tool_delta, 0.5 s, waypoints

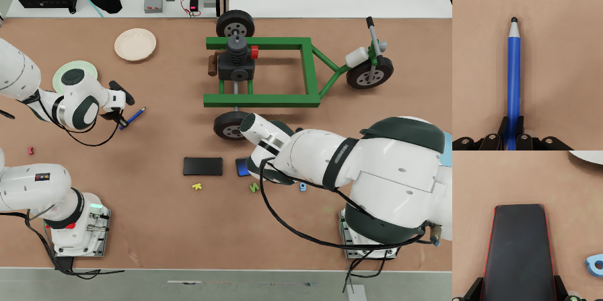R 291 1011 369, 65 75 -11, -18 1 -98, 76. L -433 1007 543, 8 99 8, 74 -1 -67, 12. Camera 1026, 0 92 38, 100 0 0

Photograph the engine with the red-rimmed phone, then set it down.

R499501502498501500484 L492501498501500499488
